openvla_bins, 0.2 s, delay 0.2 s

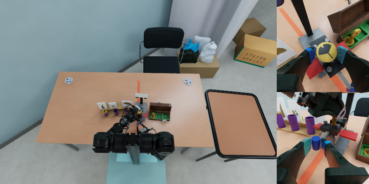R 3 257 1278, -44 -78 44, 90 -39 21, 18. L 6 157 1290, 53 -30 80, 76 57 -29, 40. Camera 1311, -1 -50 -87

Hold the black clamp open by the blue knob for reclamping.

128 128 128 128 128 128 0 128 129 131 128 128 128 0
